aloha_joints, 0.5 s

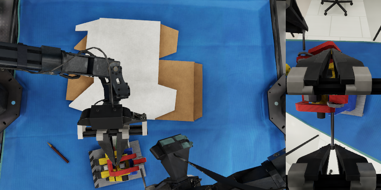R joints 31 15 2 -13 46 112, -237 -6 176, -10 48 -87, 26 -83 -49, 6. L joints 6 15 19 -71 79 123, -156 72 196, -92 -5 -38, -5 100 -1, 0. Camera -129 24 789, 20 -2 -98, 1 -100 2
[0.098, 0.263, 0.325, -1.231, 1.382, 2.141, 0.00, 0.547, 0.263, 0.030, -0.232, 0.806, 1.947, 0.09]

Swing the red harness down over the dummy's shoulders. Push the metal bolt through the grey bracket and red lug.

[0.094, 0.291, 0.368, -1.242, 1.354, 2.201, 0.00, 0.547, 0.263, 0.030, -0.232, 0.806, 1.947, 0.00]
